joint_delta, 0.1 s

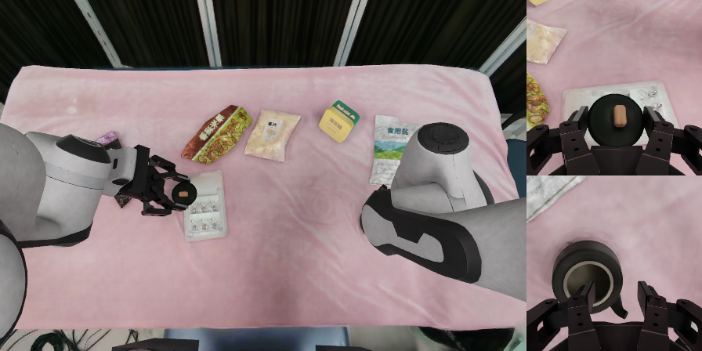R joints 7 -2 -14 -157 -19 147 6, 357 -314 89, -13 -15 -98, -66 -73 20, 45. L joints -5 12 14 -146 -66 126 107, 409 188 83, 3 -71 -71, -100 -5 0, 56. Camera 150 -8 862, 37 1 -93, 4 -100 1

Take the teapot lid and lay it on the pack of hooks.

R497529499501496526502501 L488534484506453517527460
